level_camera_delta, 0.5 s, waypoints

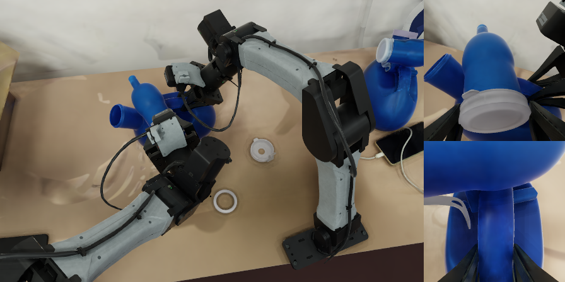R -50 684 419, -65 74 -19, -31 -3 95, 31. L -86 637 325, -39 30 87, 88 -15 45, 62. Camera 803, 2 91 42, 100 -3 0

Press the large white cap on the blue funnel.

R502504500497503497469 L496496504503497499459
